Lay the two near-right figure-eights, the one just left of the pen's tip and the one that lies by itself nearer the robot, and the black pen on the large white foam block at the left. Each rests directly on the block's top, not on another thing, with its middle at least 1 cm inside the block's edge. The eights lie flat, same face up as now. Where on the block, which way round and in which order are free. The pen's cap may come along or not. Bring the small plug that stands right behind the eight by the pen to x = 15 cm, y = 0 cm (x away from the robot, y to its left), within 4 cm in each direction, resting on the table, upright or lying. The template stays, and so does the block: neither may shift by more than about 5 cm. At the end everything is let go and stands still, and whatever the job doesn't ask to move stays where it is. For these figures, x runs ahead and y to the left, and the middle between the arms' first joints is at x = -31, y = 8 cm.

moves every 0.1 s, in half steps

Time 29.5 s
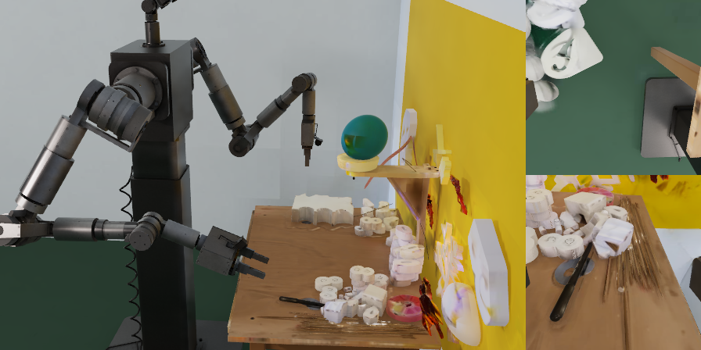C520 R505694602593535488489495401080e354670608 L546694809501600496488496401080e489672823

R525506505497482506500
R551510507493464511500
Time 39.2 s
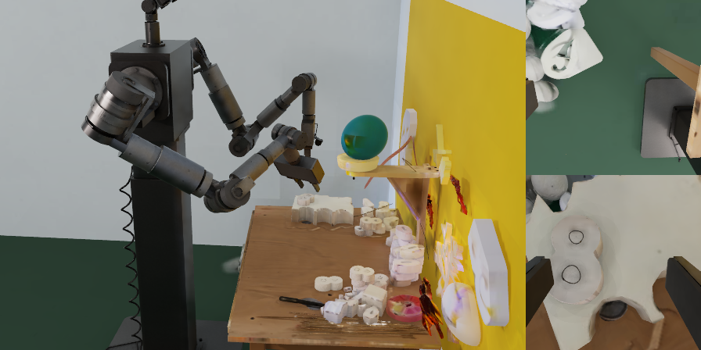C520 R543697744537578550581499441056e473667645 L546694809501600496488496401080e489672823

R502514363500526500500
R502514363500528500500
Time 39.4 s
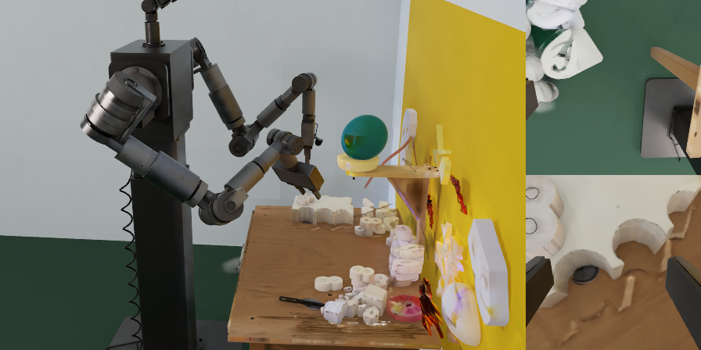C520 R543698730542578546574500433056e470672636 L546694809501600496488496401080e489672823

R502512361500528500500
R502512361500530500500
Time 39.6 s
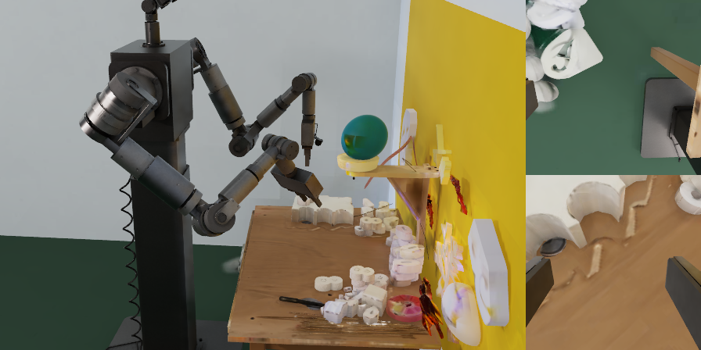C520 R544699716546578542567500426056e466675628 L546694809501600496488496401080e489672823

R502512363500530500500
R500512363500530500500
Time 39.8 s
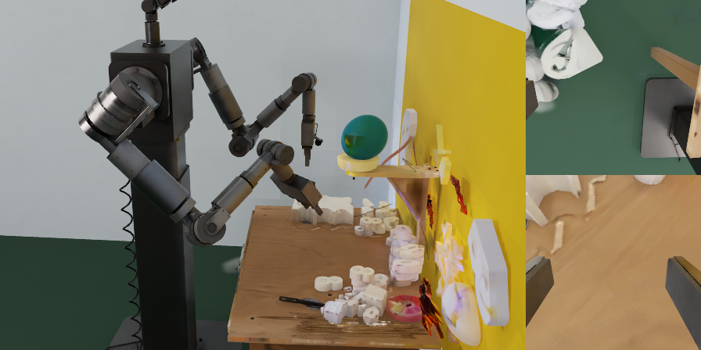C520 R544700703551578537558500419056e461678620 L546694809501600496488496401080e489672823

R500512361500532500500
R498512363500532500500
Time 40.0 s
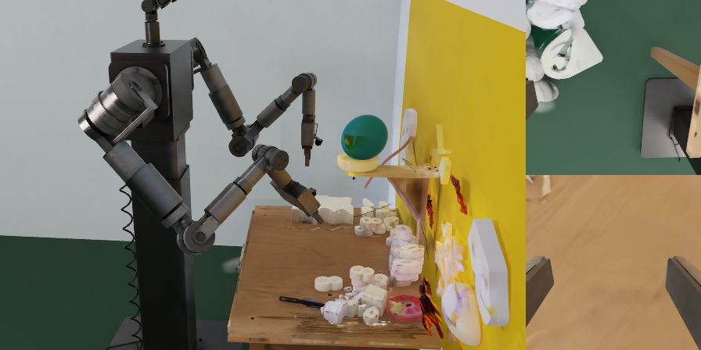C520 R544701689555578531549500413056e457680613 L546694809501600496488496401080e489672823

R498510363498530500500
R498510363498528500500
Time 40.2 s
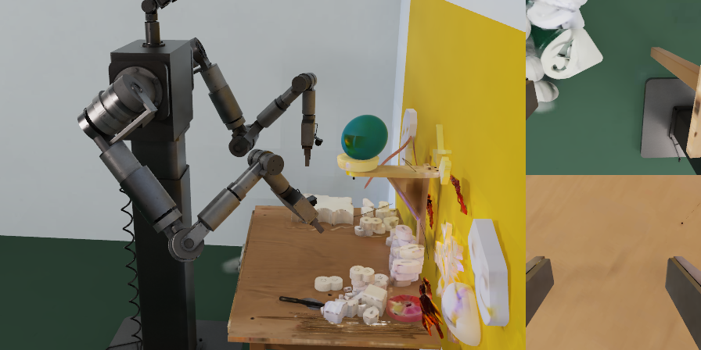C520 R544701675558578524539500408056e452682607 L546694809501600496488496401080e489672823

R500510363500528498500e444512446
R500512361500528498500e442510450
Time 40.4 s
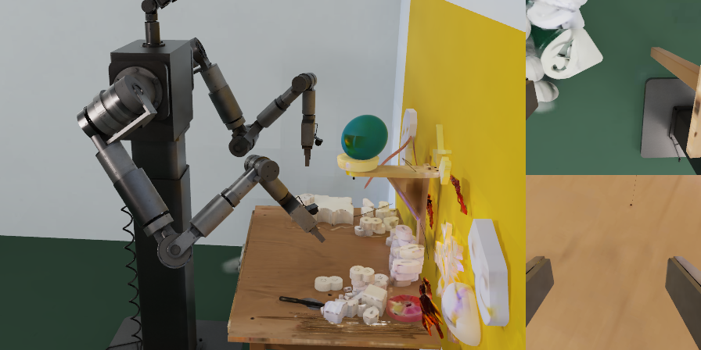C520 R544702661560578518529500404056e447683601 L546694809501600496488496401080e489672823

R496512366500526500500
R496510368500524502500
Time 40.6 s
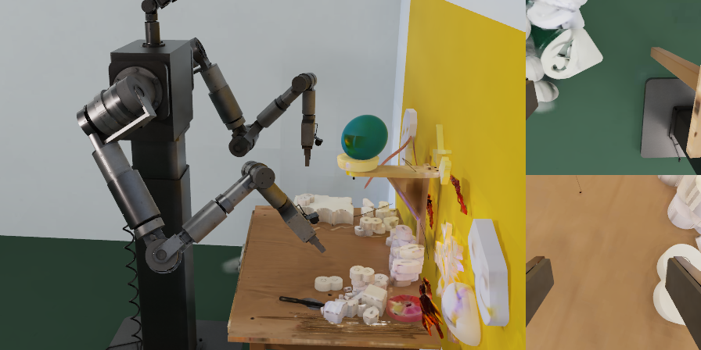C520 R544703647562578513520500402056e441683595 L546694809501600496488496401080e489672823

R501528395500520500500
R508546421498516500500
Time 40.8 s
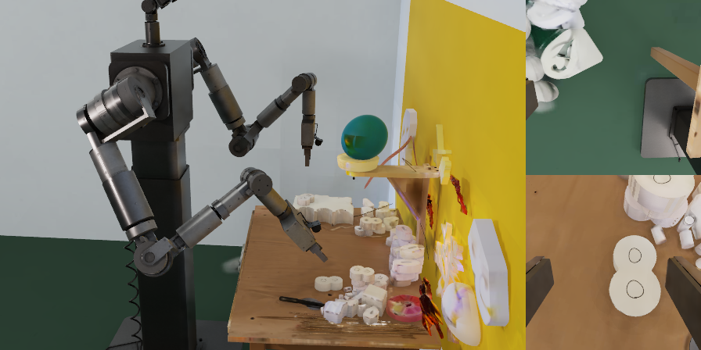C520 R545706638563577509514500401056e438683591 L546694809501600496488496401080e489672823

R504558457498508502500
R506554483
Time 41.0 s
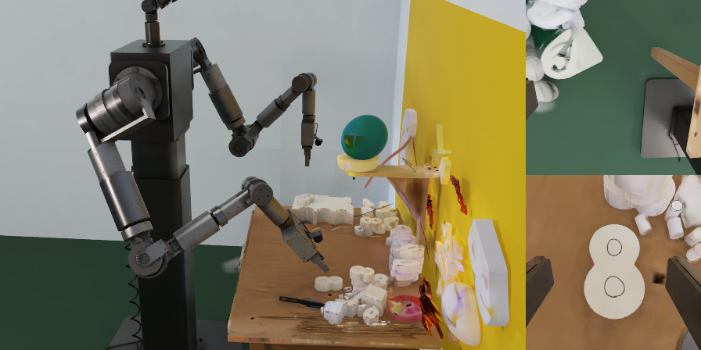C520 R546711634563577507511500401056e435683590 L546694809501600496488496401080e489672823

R502532498
R498510500
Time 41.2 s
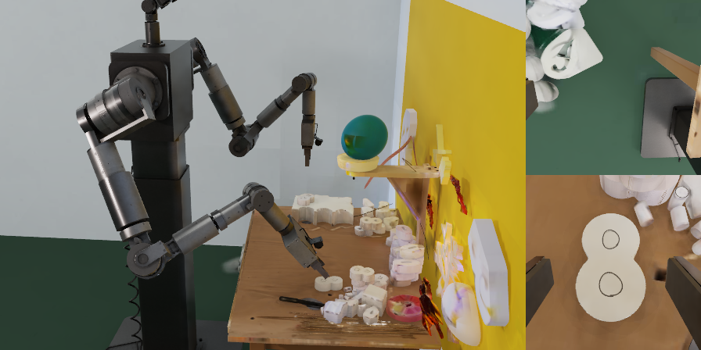C520 R546714634563578507511500401056e434684590 L546694809501600496488496401080e489672823

hold
hold
R502518500
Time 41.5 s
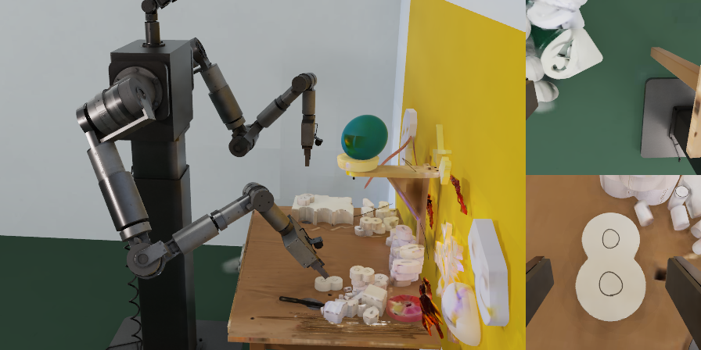C520 R546714634563577507511500401056e434684590 L546694809501600496488496401080e489672823

R504536500
R502542500
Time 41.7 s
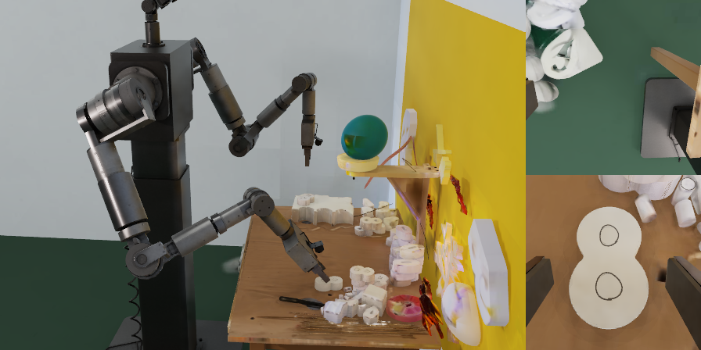C520 R547718633563577507511500401056e433684590 L546694809501600496488496401080e489672823

R502540500
R502530502
